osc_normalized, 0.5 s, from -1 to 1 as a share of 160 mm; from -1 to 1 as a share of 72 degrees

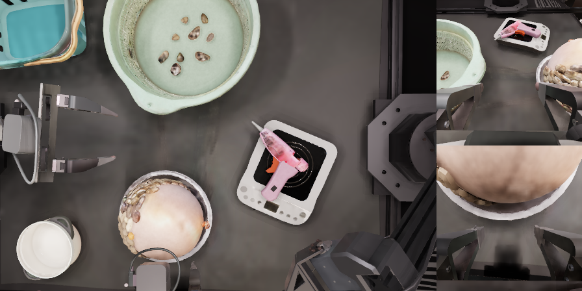R -243 4 48, 39 3 -92, 11 -99 1, 66. L 21 91 152, -7 -87 -49, -100 7 2, 65. Camera 22 -132 689, -3 8 -100, 0 -100 -8

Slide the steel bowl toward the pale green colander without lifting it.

[0.182, -0.003, 0.008, -0.001, -0.001, -0.002, -1.00, 0.000, 0.000, 0.000, 0.000, 0.000, 0.000, -0.98]
